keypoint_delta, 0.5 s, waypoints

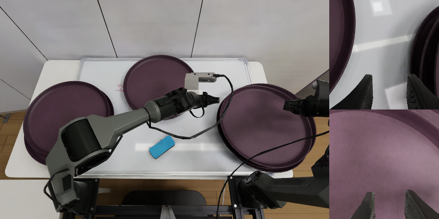R 477 602 287, -14 89 43, 97 20 -11, 25. L 140 606 327, 45 78 44, 89 -38 -24, 28. Camera 761, 0 91 42, 100 0 0

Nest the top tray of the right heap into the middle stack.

R583513440508504497517502493 L580520472513490498508497503
